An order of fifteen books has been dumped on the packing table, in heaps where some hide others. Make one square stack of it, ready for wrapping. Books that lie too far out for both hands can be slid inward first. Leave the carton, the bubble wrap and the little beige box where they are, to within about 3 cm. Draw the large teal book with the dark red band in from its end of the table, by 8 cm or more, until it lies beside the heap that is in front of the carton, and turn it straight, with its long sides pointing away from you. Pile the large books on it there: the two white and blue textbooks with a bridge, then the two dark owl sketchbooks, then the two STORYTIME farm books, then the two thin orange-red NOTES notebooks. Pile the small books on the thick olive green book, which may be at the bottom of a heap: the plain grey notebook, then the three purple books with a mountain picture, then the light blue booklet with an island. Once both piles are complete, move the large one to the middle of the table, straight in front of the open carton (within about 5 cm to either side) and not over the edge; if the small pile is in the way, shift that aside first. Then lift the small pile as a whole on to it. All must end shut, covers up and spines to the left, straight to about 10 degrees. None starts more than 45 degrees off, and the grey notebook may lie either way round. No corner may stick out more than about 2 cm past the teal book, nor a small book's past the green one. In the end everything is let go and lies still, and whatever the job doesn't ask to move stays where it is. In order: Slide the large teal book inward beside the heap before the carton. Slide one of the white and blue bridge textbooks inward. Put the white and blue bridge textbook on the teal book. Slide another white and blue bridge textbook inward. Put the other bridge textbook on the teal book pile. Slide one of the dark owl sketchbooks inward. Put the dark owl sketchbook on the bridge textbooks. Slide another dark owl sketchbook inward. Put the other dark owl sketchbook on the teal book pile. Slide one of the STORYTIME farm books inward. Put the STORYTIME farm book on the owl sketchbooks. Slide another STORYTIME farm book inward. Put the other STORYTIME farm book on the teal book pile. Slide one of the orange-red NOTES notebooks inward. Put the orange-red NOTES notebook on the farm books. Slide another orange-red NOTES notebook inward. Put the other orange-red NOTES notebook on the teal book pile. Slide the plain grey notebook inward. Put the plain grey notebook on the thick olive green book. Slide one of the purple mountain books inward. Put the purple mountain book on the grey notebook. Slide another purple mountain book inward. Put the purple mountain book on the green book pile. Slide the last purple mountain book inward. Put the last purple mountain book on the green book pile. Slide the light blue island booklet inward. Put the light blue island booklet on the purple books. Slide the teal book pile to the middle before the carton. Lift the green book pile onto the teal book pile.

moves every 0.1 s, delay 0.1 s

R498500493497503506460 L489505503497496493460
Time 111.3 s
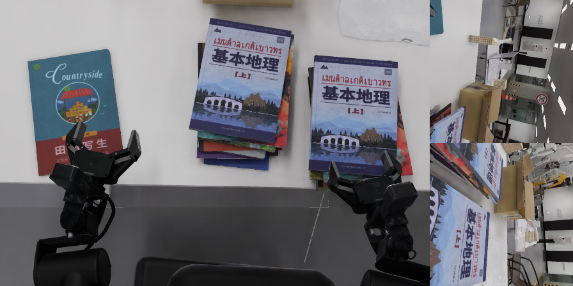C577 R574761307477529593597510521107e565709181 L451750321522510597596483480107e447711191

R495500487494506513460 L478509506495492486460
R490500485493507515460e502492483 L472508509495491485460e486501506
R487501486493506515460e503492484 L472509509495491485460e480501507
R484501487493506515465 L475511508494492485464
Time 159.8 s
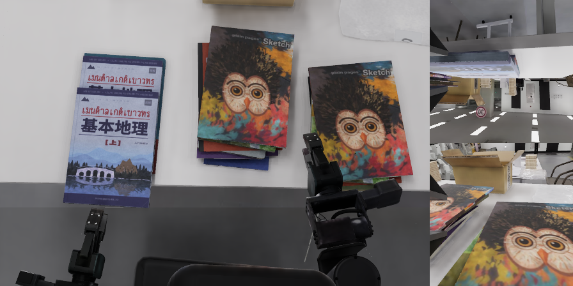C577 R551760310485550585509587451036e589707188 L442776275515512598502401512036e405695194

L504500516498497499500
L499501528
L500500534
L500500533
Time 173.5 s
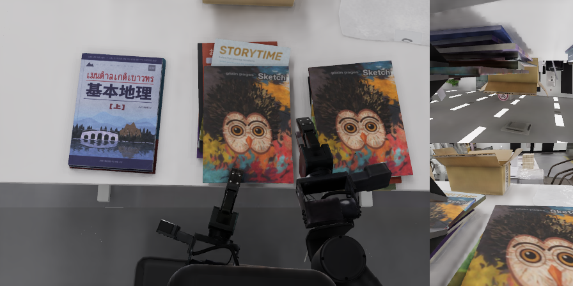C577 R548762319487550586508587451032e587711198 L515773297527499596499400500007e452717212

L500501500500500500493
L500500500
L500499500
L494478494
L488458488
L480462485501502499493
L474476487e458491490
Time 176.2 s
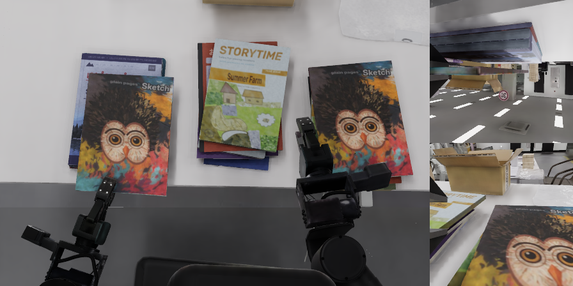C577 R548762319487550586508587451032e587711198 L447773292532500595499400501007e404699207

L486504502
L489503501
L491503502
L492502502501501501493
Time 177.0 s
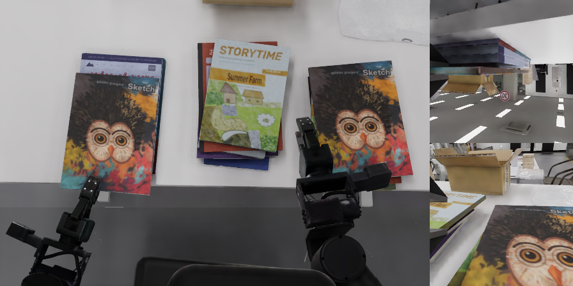C577 R548762319487550586508587451032e587711198 L439777293533500594500400500007e404699209

L501503500
L502500501
L502499500
L502499500
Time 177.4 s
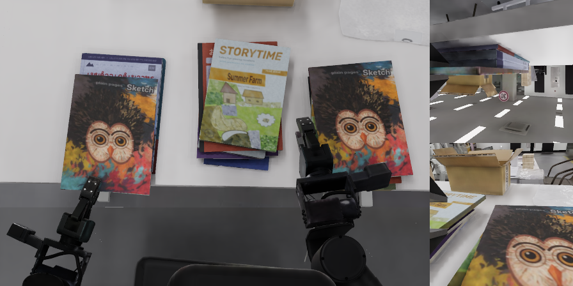C577 R548762319487550586508587451032e587711198 L438778293532500595500400500007e406700209

L502499499
L502499499
hold
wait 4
L500500493500500500525
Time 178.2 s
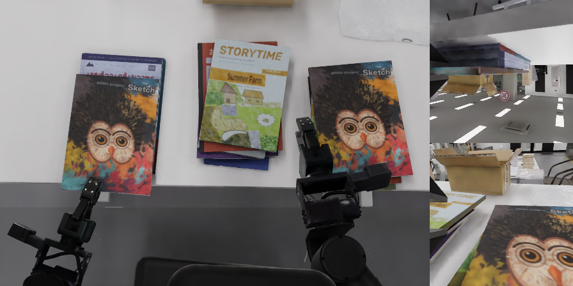C577 R548762319487550586508587451032e587711198 L439778293533500594500400500007e406700209

L500501486500500500525
L502500475496496500519
L504498466493492501505
L506497462493490500500
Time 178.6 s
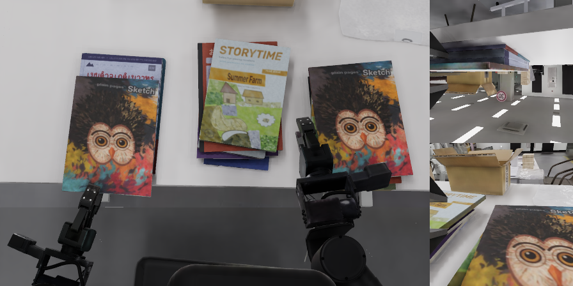C577 R548762319487550586508587451032e587711198 L439777286529501596500400501031e405699205

L506497478492489500500
L508496494492489501500
L508493502493489501500
L508494502493489500500
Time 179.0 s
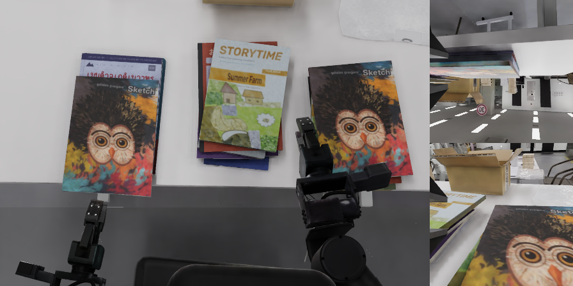C577 R548762319487550586508587451032e587711198 L442775279514512598502401512031e405696196

L505497510496493499500
L502499518e507505500
L498500527e505507506
L498501527
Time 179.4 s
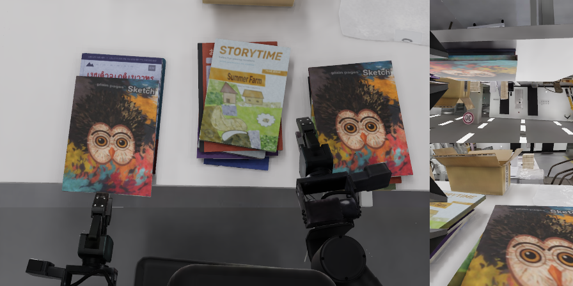C577 R548762319487550586508587451032e587711198 L444774284506517598500401517031e408698195

L499500525
L499500515
L499500512
L499502513
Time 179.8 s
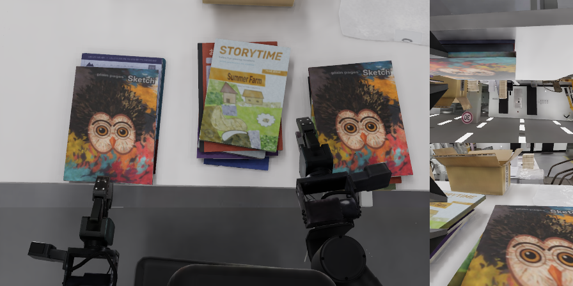C577 R548762319487550586508587451032e587711198 L444774292506517598500401517031e409700198

L499501514
L499501511
L499501509
L499501508
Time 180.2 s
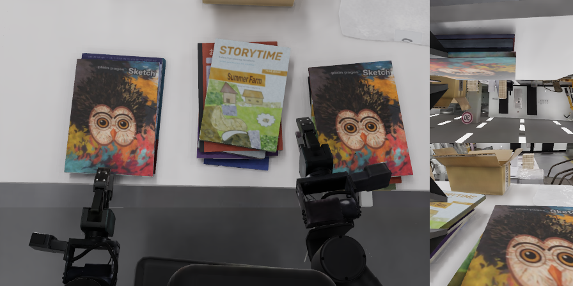C577 R548762319487550586508587451032e587711198 L445774297506516598500401516031e409701200

L499501508
L499502508
L499502506
L499502503
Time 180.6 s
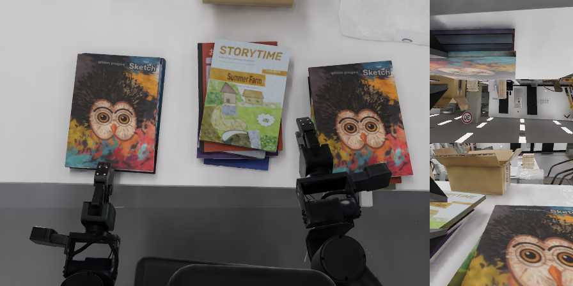C577 R548762319487550586508587451032e587711198 L445773299506516598500401516031e410702202

L499502501
L499502500
L499502500
hold
hold
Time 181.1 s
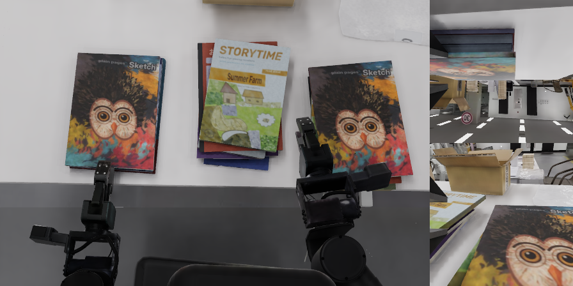C577 R548762319487550586508587451032e588710197 L445774300506517598500401517031e410701202

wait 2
R515496498500499500500 L500499488
R529493496500498500500 L500497476
R525495497 L500499480
R518497497501499499500 L515500493498503501500
R518496496500498500500 L530497501498505502500
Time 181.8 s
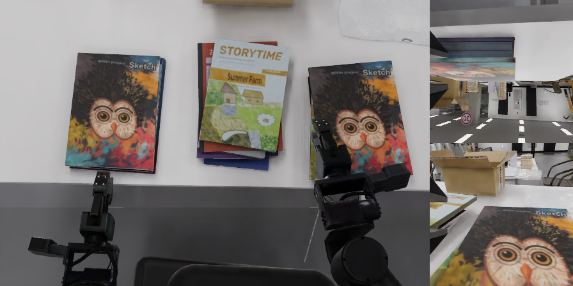C577 R556760318486550586508587451032e594708196 L445773294506518598501402518031e409700199

R526495496 L539497501497506500500
R516496497 L524498500498504499500
R515498497500498500500 L523497501499504500500
R519497496 L531498501498505501500e510506499
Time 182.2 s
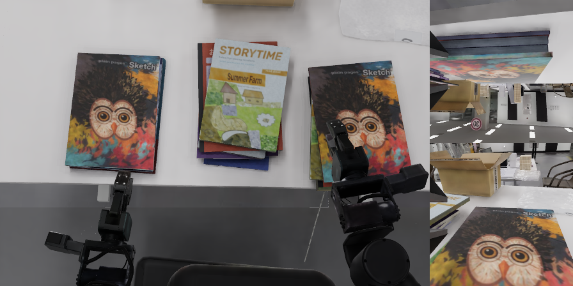C577 R563759317484550585509587451032e600704194 L456773294512521597503402521031e411702200

R527496497501498499500 L539496501497506500500e513508499
R515498497 L524498500498503500500
R516499496e507494494 L523497501499503500500
R519498495499499500500e509491494 L532498501498505501500
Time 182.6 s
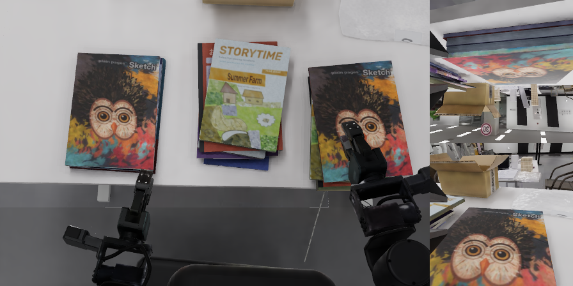C577 R570757316482549585510587452032e606700193 L468772294518525595506403524031e415704200

R526497496500499499500 L539497502498506500500
R516498498 L524497501499504500500
R516500497500499499500 L523497501498504500500
R520500495499498500500 L531498502497505501500
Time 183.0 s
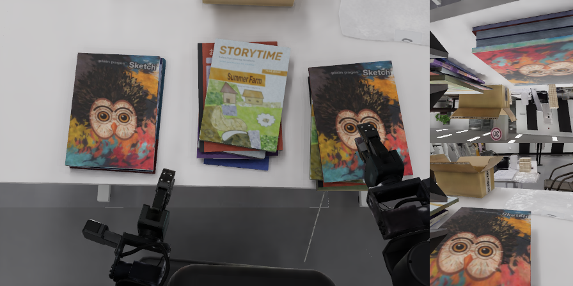C577 R577756314481549585511587452032e610697191 L479772294524528593509404526031e418707202

R527500496 L539495503498506500500
R517501497500499499500 L524497501499503500500
R516502496500498499500 L522498501499503500500e511505501
R520502495 L531499501497505501500
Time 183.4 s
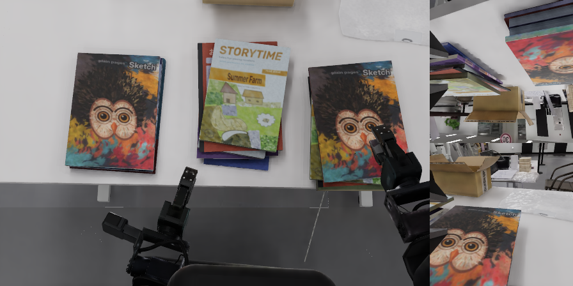C577 R585756313479549584512587452032e614692190 L491771295529531590512405529031e422709204

R527501496499499499500 L537497503497506501500
R516501497 L523497502499504500500
R517502497500499499500 L523498502499504500500
R520504495500498500500 L531499502498505501500
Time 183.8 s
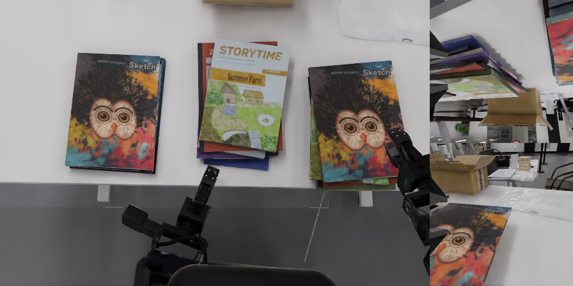C577 R592756312477549584513587452032e618688190 L502770295534535587515406531031e427712207

R527505496 L539496503498506500500
R517503497e503496499 L524497501499504500500
R515505497500498499500 L523497502499504500500e513504503
R519508496 L531499502497505501500e517505505
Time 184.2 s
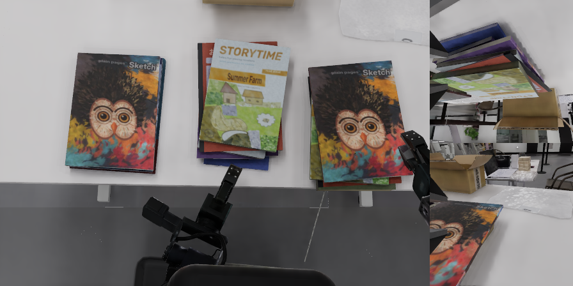C577 R599757311476549584514587453032e620686191 L513769296539537584517407532031e431714209

R526508497499499499500 L537496505497505501500
R516504499 L523497503499503500500
R514507499500499499500 L523497503499504500500
R515511498501498500500 L531499502498505501500
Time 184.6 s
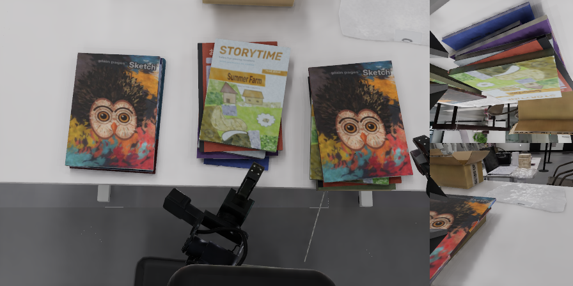C577 R607760309474550583515587452032e622684192 L525769297544541580522409535031e438716212

R520515497 L539495505498506501500
R513509499 L524497502499504500500
R508512499499498500500 L522496505499504500500
R507518499 L530500504497505501500
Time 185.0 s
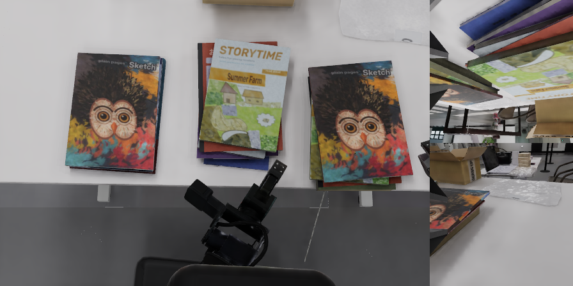C577 R612764308473550583516587453032e623684195 L536768298548543576524410536031e444717216

R510522499500499499500 L538495507498506500500
R504513500 L523497504499504500500e511500517
R500512501500499500500 L519497506499503501500e509500519
R498514501 L521499507499504501500
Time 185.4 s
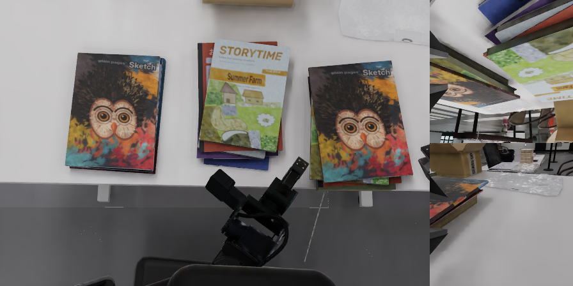C577 R615772307471550582517587453032e621688199 L547768299552548571528412538031e451717222

R498516500 L523496508500504500500
R498512501500499500500 L518498506499503501500
R498509501 L515499505
R499507501 L512498504500502500500
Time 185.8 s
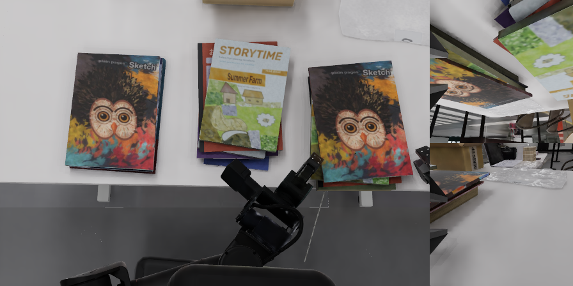C577 R614777307470550581518587453032e619691202 L555768302555549568531413538031e455717228

R499505500 L507499501e500498513
R499505500 L503500500e497499512
R499506500
R499507500
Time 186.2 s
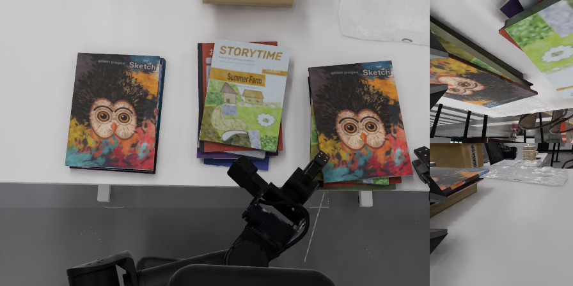C577 R614779307470550581518587454032e618692203 L558768302556550567531413539031e457716231

R500507500
R500508500
R499505500 Le496499507
R499502500 Le497499507
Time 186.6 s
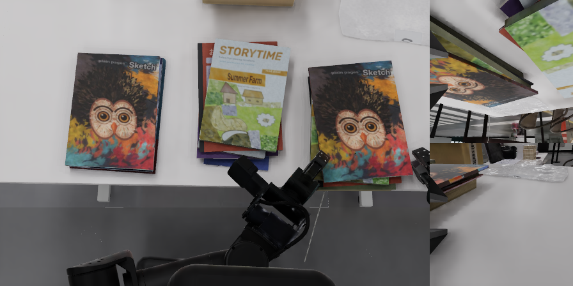C577 R614782307470549582518587454032e617693205 L558768302556550567531413538031e457716232

R499502498 L501498501
R499502498
R499502499
R499502499
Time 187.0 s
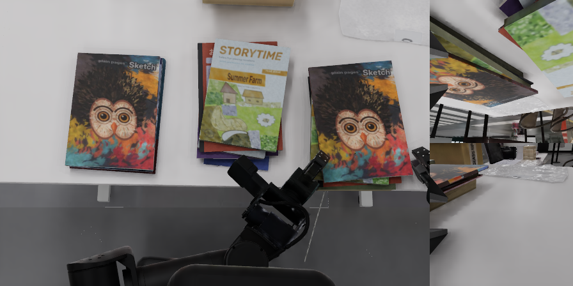C577 R614782307470549582518587454032e617693205 L558768302556549567532413538031e457716233

R499502499
R500502499
R500502499
R500502498
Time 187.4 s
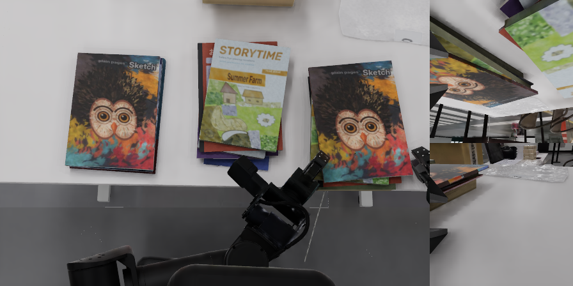C577 R614782308470549582518587454031e617694205 L558768302556549567532413538031e457716233

R500501498
R500501498
R500501498
R500501498
R500487499
R500474499
R502463502
R502461503
R499475500
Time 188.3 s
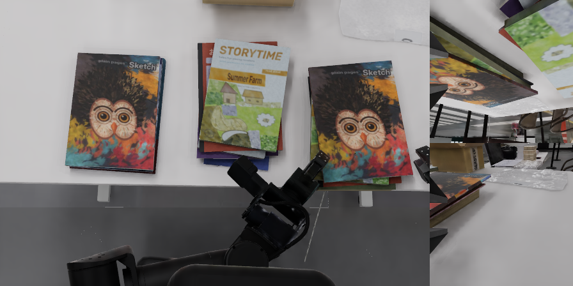C577 R613775306470551581518586452031e620689200 L558768302556549567532413538031e457716233

R496489498 Le497499508
R496503499 L500509501e500498509
R500509503 L501516504
R496504504 L503513502
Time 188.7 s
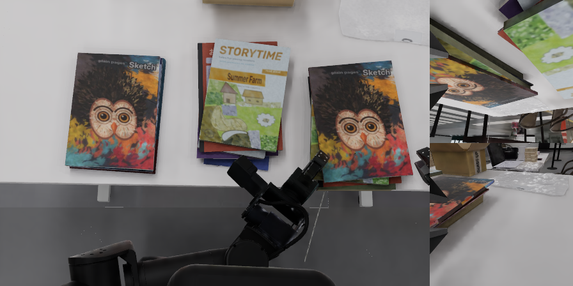C577 R612772305470551581518586452031e622686197 L558770303556549567531413537031e457716235

R493496505 L507503502
R491493504 L509499502
R492495503 L509500502
R491495499 L507499498499501499500
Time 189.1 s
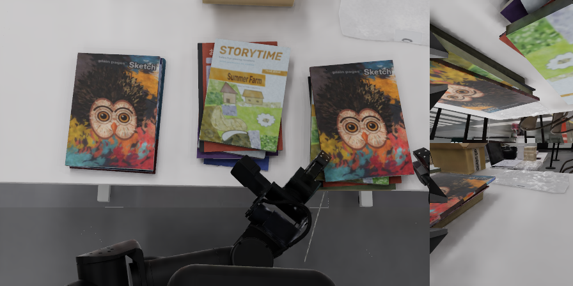C577 R611773305472551581519586452031e621688197 L560772304555549567532413538031e459715236

R489495494 L504499493499502499500
R488496482501501502500 L502499483499504499500
R488496473501504502500e495496471 L503499475499506499500e486501500
R488496469501504503500e494495468 L503499471499507499500e484501499
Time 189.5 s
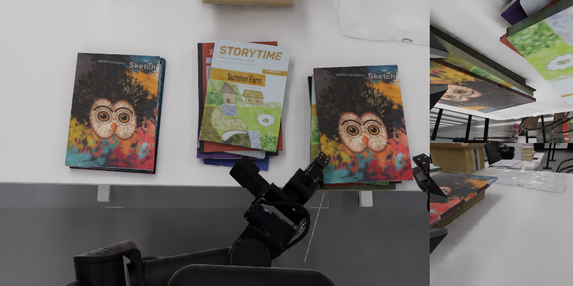C577 R611773300475551582518586452031e620686192 L559772301557550566533413537032e458716236

R488496468501504503500 L502499471500507500500
R489496474501503502500 L503500474499506499500
R490496479501502502500 L504500478499505499500
R491496490 L505499486499503499500
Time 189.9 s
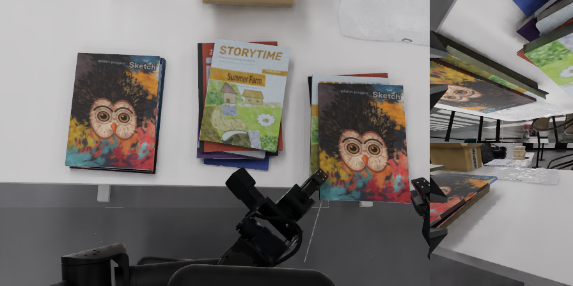C577 R609773288480551584514586451031e618684182 L557772293561550562536413535032e452716235

R492496498 L506499490
R499495503 L499498493
R507494503 L491497493
R507496502507497503500 L479498490503498497500
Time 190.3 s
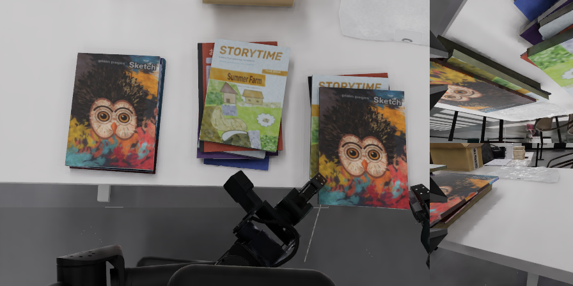C577 R608773286479551583513586451031e618683180 L556771291563549560536413534032e449716234

R507499501513497504500 L468500488506494496500
R503502501511498504500 L472505487504495497500
R503502502511498504500 L472504488504495496500
R503500502514496505500 L467501489506493495500
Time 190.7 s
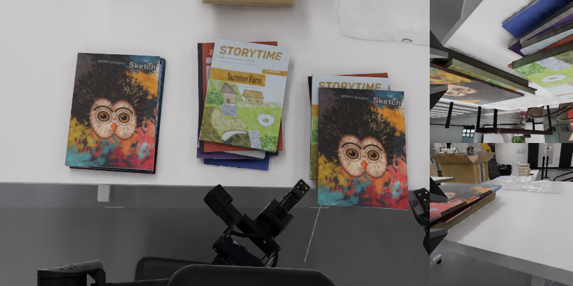C577 R609774284473537589510593464031e617686183 L546770288562540568528408528032e442716228

R503501502510497504500 L471504488504494497500
R504501504510498504500 L472503488504494497500
R503500503514497505500 L467500489506493495500
R503501503511498504500 L471504489504494497500
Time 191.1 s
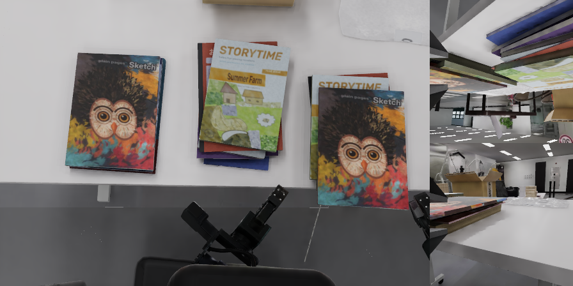C577 R610775283467523591507597478031e615691188 L536769285559530575520405522032e436716222

R503501504511498504500 L471505489504494497500
R503500503514497505500 L467502489507493495500
R503501505511498504500 L469506489504494498500e493496478
R488498509506500501500 L471505490503494498500e494496479
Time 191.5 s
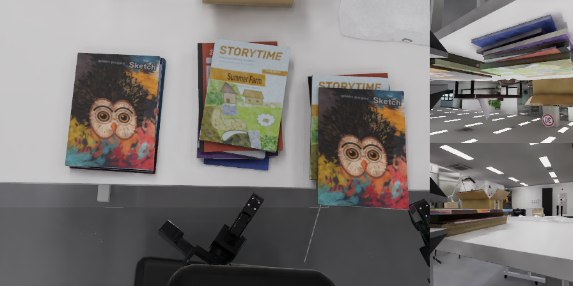C577 R610777280460503592501600497031e609699199 L523768281554517583511401513032e431714213

R475496509 L470502490505493496500
R471495504 L471504490504494497500
R484496502 L483504493502496499500
R488495503 L485504495502497499500
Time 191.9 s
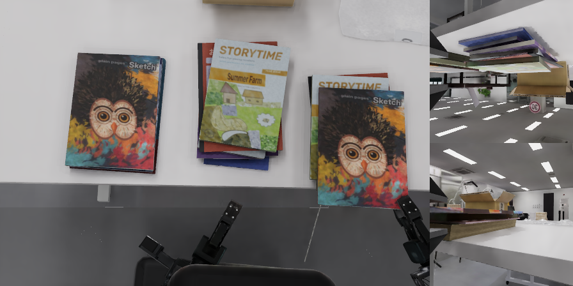C577 R601778282460501592501600499031e606701198 L513768278548508587505400507032e429712207

R488495504 L485502495502497498500
R487495504 L485503495502497499500
R490496504 L487503496502497499500
R492495504 L490503497
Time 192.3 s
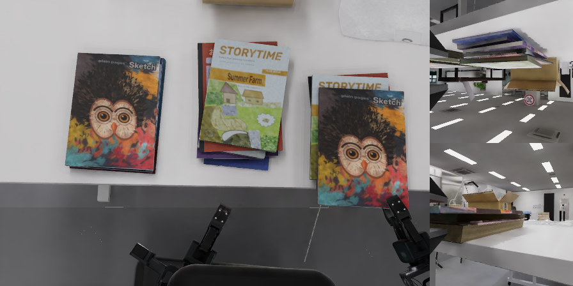C577 R596778282460501592501600499031e605701195 L508768277546503589502400503032e428712205

R494495504 L491502498500498499500
R495496504 L491501498501498499500
R495496504 L492502498
R495496504 L492503497501498500500
